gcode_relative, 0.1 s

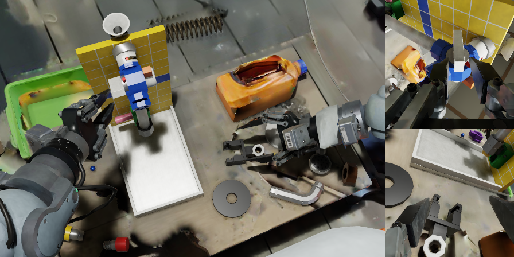R 366 -205 83, 32 81 -49, 88 -6 47, 69. L 458 32 311, 66 -55 -52, 60 -4 80, 24. Camera 100 30 984, 35 -15 -92, -39 -92 0

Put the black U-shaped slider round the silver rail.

T1 G91 G1 X-1.4 Y-4.0 Z-5.9 A1.0 B3.6 C-1.4 S69.5
T2 G91 G1 X0.0 Y0.0 Z0.0 A0.0 B0.0 C0.0 S24.0
